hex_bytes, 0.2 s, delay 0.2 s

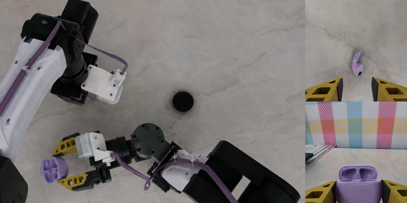R -176 688 72, -96 -6 -27, -27 1 96, 49. L -156 742 251, -1 100 -2, -28 -2 -96, 33. Camera 780, 0 96 29, 100 0 0

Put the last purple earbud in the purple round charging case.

800800800800800800EB680880384C80880781CB1A
